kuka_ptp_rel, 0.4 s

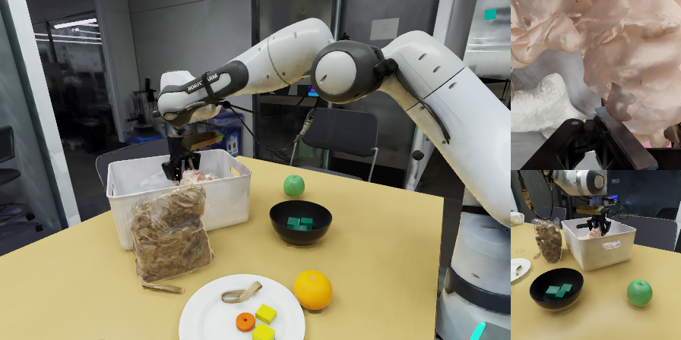R joints -4 44 1 -67 -1 114 2, 763 -46 93, 0 -1 -100, 10 100 -1, 46. Camera 180 581 451, 43 -83 -35, -89 -46 0

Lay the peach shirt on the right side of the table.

PTP_REL {A1 0.00, A2 -8.21, A3 -0.01, A4 -5.55, A5 -0.04, A6 1.16, A7 -0.03}
GRIP(3.4)
